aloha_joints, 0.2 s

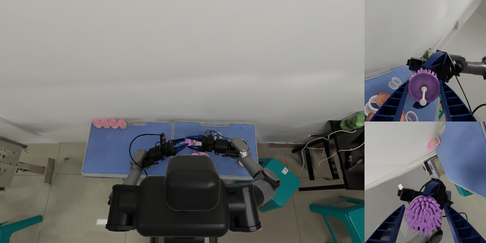R joints -20 -42 39 -75 32 -58 83, 325 -32 217, 18 98 -10, -43 -1 -91, 65. L joints -6 20 -21 -74 -48 -60 -5, 324 -21 217, 32 -94 14, -75 -17 64, 50. Camera 19 -4 1364, 36 0 -93, -1 -100 -1
[-0.105, 0.343, -0.373, -1.287, -0.832, -1.046, -0.085, 0.49, -0.344, -0.741, 0.686, -1.304, 0.564, -1.014, 1.443, 0.64]

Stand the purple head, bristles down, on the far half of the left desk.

[-0.091, 0.401, -0.373, -1.333, -0.856, -1.017, -0.125, 0.09, -0.324, -0.775, 0.668, -1.302, 0.548, -1.054, 1.434, 0.64]
